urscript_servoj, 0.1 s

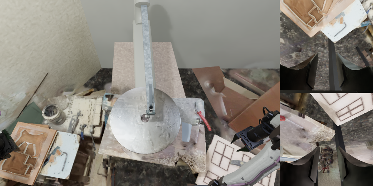R joints -50 137 76 -38 1 17, 206 -543 256, -12 11 -99, -92 -39 7, 39. L joints 44 105 44 -15 2 8, 207 509 326, 20 14 -97, 58 -82 0, 40. Camera 51 -49 1184, 45 -2 -89, -4 -100 1
servoj([-0.8719, 2.3997, 1.3246, -0.6607, 0.0222, 0.3010]) # right
rq_move(141) # right
servoj([0.7636, 1.8346, 0.7766, -0.2666, 0.0378, 0.1471]) # left
rq_move(137) # left

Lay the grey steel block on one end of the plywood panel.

servoj([-1.0422, 2.6095, 1.4403, -0.5257, 0.0213, 0.3962]) # right
rq_move(86) # right
rq_move(136) # left
